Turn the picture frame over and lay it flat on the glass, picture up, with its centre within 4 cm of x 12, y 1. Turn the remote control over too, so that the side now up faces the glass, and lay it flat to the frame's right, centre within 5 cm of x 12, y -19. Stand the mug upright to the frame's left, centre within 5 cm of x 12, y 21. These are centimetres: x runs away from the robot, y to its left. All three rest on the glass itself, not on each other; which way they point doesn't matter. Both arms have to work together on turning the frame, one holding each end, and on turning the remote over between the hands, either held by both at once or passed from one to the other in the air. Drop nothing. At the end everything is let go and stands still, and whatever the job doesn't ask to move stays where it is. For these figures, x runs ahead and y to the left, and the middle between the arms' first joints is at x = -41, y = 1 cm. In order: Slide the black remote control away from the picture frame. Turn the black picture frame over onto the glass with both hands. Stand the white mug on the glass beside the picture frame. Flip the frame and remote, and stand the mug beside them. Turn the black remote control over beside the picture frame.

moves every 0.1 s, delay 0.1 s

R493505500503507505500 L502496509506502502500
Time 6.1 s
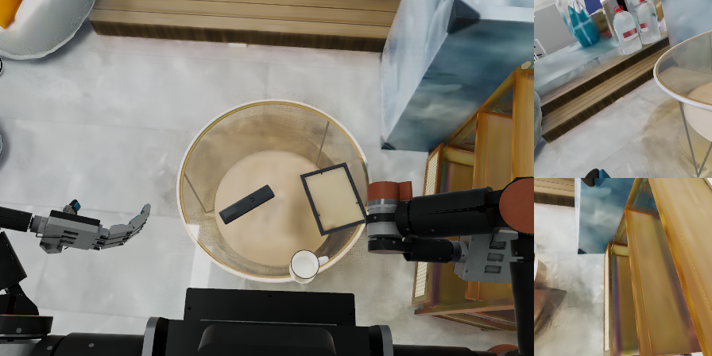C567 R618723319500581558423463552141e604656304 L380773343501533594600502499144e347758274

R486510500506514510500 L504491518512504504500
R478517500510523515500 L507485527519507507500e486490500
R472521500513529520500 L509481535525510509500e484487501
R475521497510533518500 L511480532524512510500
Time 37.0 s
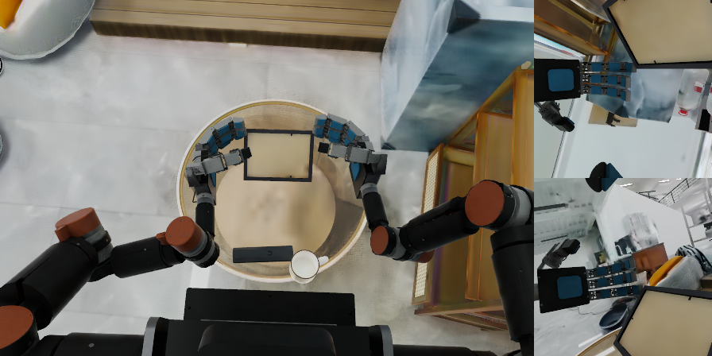C567 R534740374401487509505422437121e605684313 L484743372597491521491569571121e399744300

R501500500 L499500499
R502500500 L498500500
hold
R501499500 L499500500
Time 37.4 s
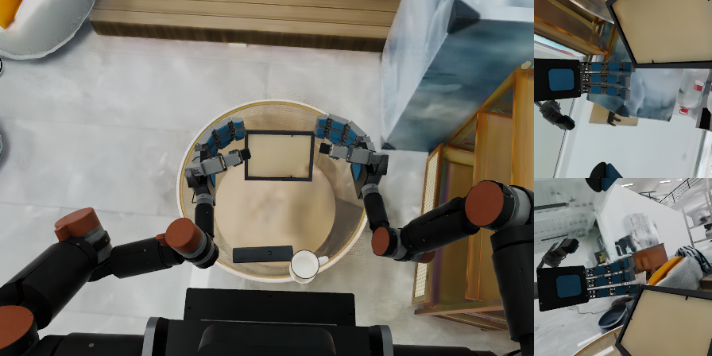C567 R534740373401487509505423437120e605685313 L483743372597491520491569572120e398744300

hold
hold
hold
hold
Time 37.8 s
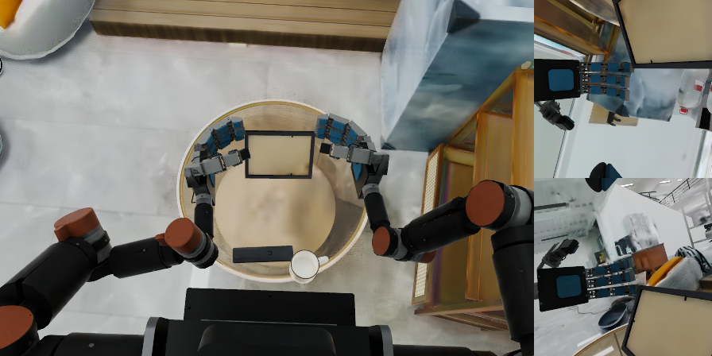C567 R535740373401487509505423436120e605684313 L483743372597491520491569572120e398744301

hold
R501500500 L499500500
hold
hold
hold
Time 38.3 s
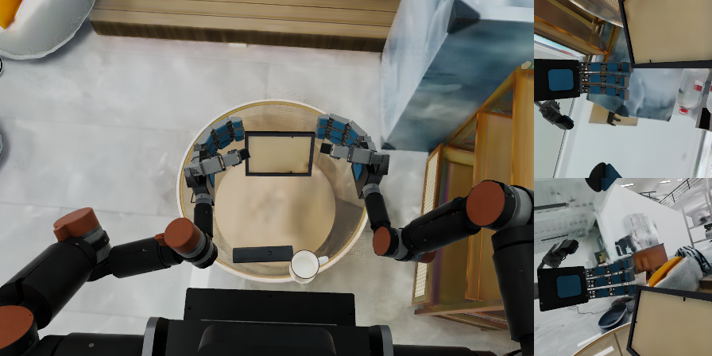C567 R535740373401487509505423437120e605684313 L483743372597491520491569572120e398744301

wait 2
L501499500
R499500500
R498500500 L502501499
R498500500 L503502498502501500500
L502505494506501500500
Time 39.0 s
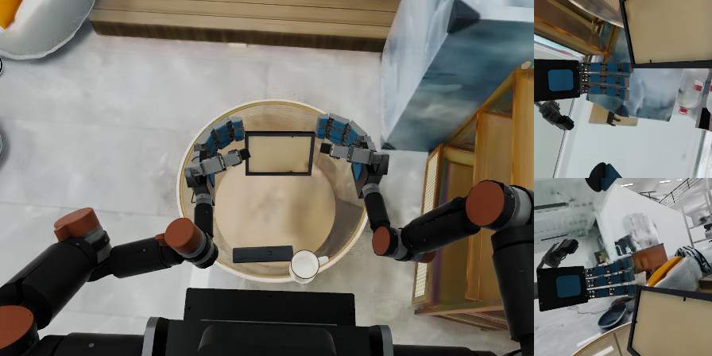C567 R535740374401487509505423436120e605685313 L483743372597491520491568572120e398744300

L501509490509500500500
R499499499 L502509490509500501500
L502510491509500501500
L501511491510501500500
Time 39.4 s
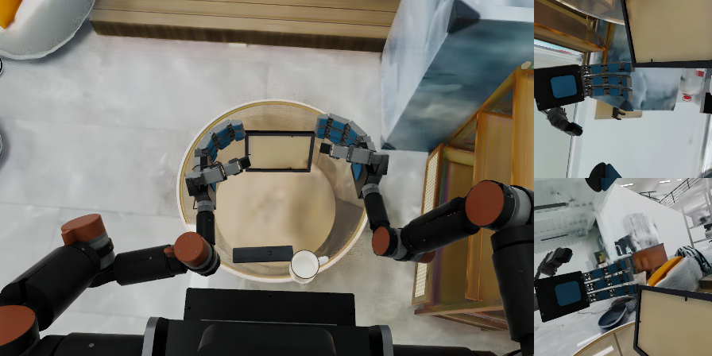C567 R534740373401487509505423436121e605685313 L483746368597488519491558581121e399748297

L502511491509501501500
L502507494505500501500
L502507495505500500500
L501508494507500500500
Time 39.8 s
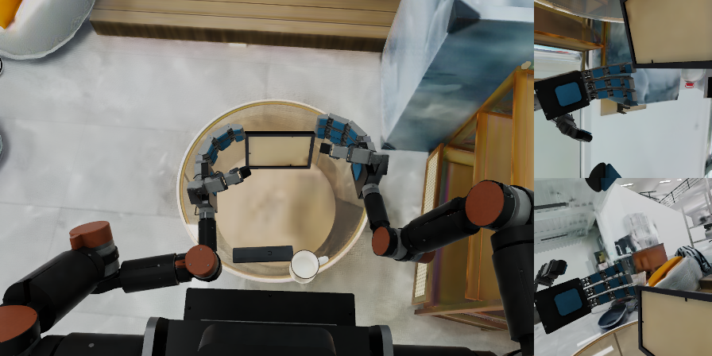C567 R534740373401487509505423436121e605685313 L483750365597486517491549587121e400751293

L501509494507500501500
L501507495506501500500
L502506496505501500500
L502506496505500501500e507506490
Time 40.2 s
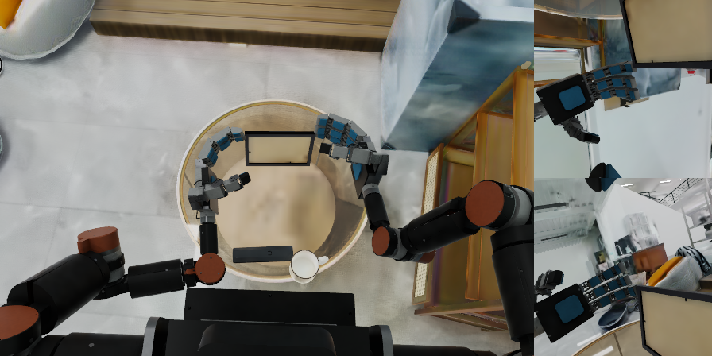C567 R534740373401487509505423436121e605685313 L483753363597484516492540591121e403753290

L501506496505500501500e508507489
L501506497504500500500
L501505498503500500500
L501504498503500500500
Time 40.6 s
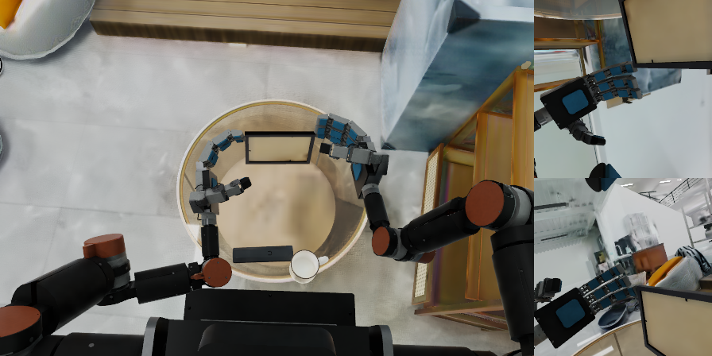C567 R534740373401487509505423436121e605685313 L483755362598483515491533594121e406754287

L501503498503500500500
L501503498503500500500
L501503498
L501503498502501500500
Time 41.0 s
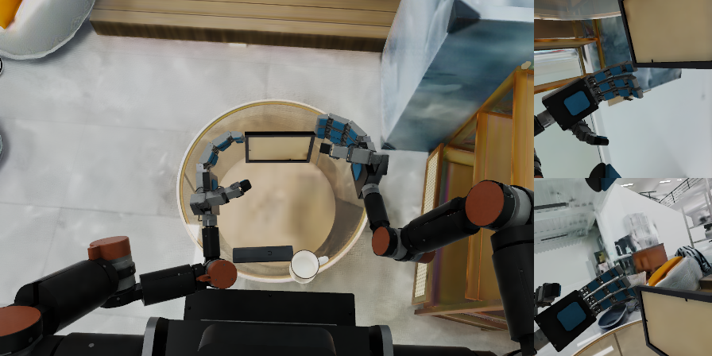C567 R534740373401487509505423436121e605685313 L483756362597483514491529595121e409754285

L501502498
L502502499501500501500e504504493
L501501499502500500500e505504492
L500502499
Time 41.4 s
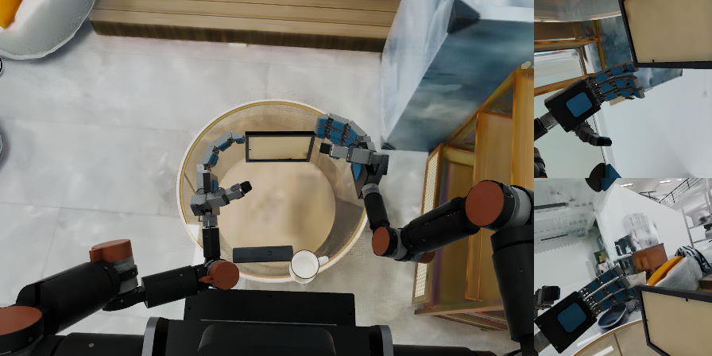C567 R534740373401487509505423436121e605685313 L483757361598482513492526596121e411755284

L501502499501500500500
L501502499502500500500
L501502499
L501502498502500501500
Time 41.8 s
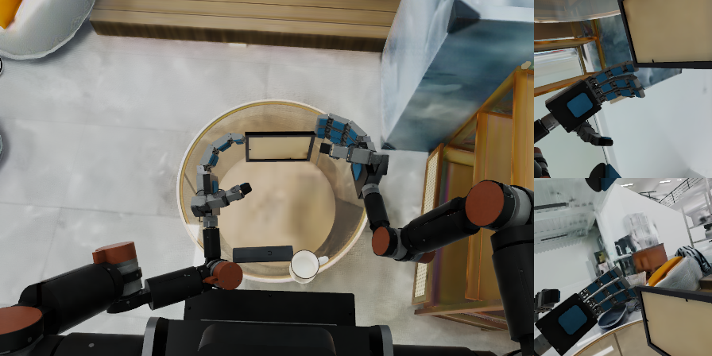C567 R534740373401487509505423436121e605685313 L483758361597482513492524597121e414754282

L501502498
L501502499502500500500
L500502499e513499492
Le507502492
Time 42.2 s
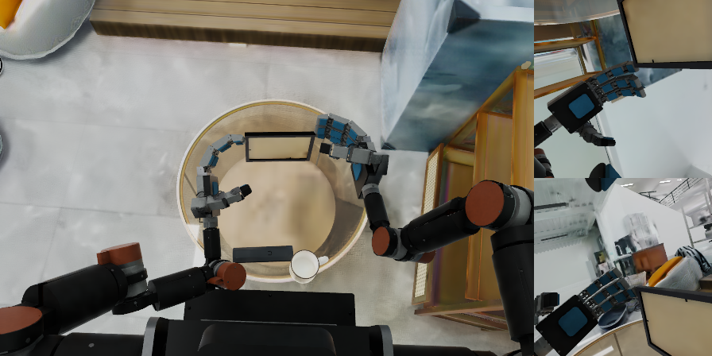C567 R534740373401487509505423436121e605685313 L483759360598482512492521597121e417753281

hold
hold
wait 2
R499502500 L501501500
R500504500 L500503500
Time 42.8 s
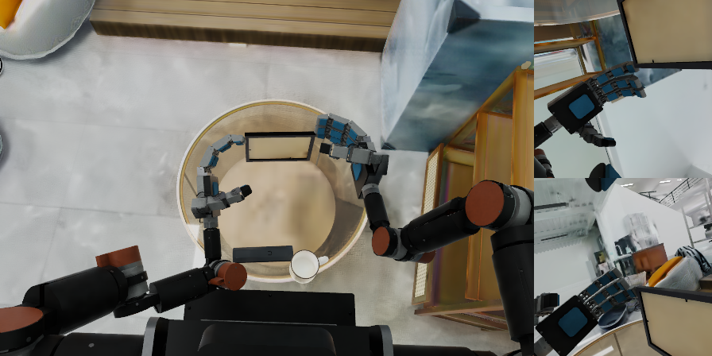C567 R534740373401487509505423436121e605685313 L483760360598482513491521597121e418754279

R500505500 L500505500
R500506500 L500506500e507506486
R500505499 L500506500e507506485
R499504499 L499507500
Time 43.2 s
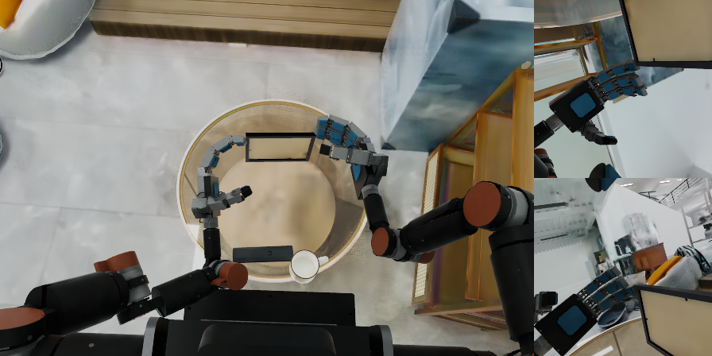C567 R535742374401487509505423436121e605686313 L483761360598482512492521597121e420755276

R499503500 L499502500500501500500
hold
hold
hold
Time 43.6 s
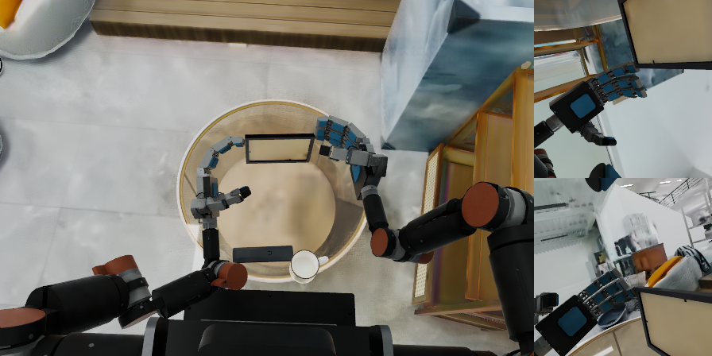C567 R535743374401487509505423436120e605687314 L483762360598482511492522597120e420756274

hold
R499499498497500500500 L501498495498500500500
R499498496495500500500 L501497492497500500500
R499496493492500500500 L499495486495501498500
R499495491489500499500 L500493483493501499500
